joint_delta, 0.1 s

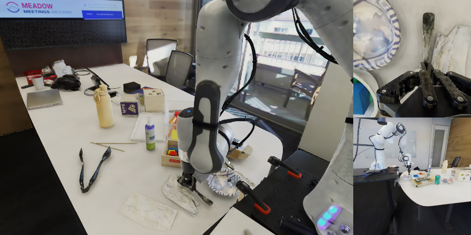R joints 29 45 -9 -139 1 181 19, 403 107 37, -1 -12 -99, -2 99 -12, 9. Camera 12 542 648, 67 -58 -46, -65 -76 2

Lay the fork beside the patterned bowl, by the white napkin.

R539487474447506534517491
